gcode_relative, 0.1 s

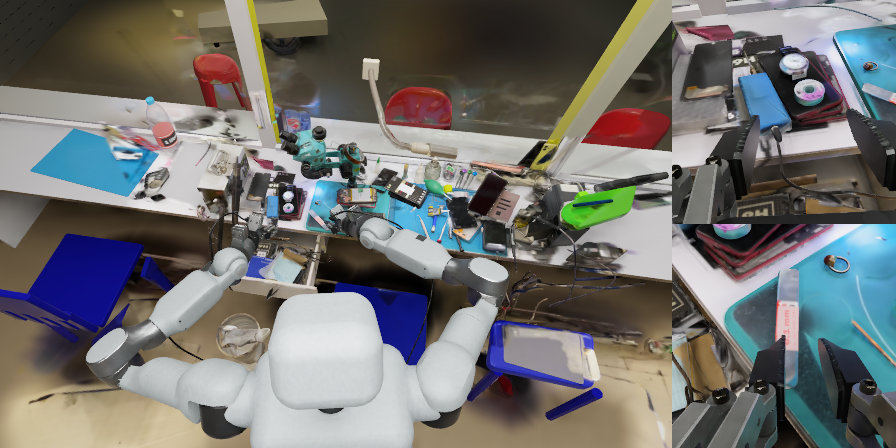R 662 9 41, 59 48 -65, 63 -77 0, 24. L 630 219 111, 83 -24 -50, -27 -96 1, 56. Camera -107 -18 1215, 54 0 -84, -3 -100 -2

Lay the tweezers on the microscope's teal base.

T1 G91 G1 X-3.2 Y-13.9 Z-0.1 A0.3 B-0.2 C-0.8 S21.6
T2 G91 G1 X0.0 Y0.0 Z0.0 A0.0 B0.0 C0.0 S57.1
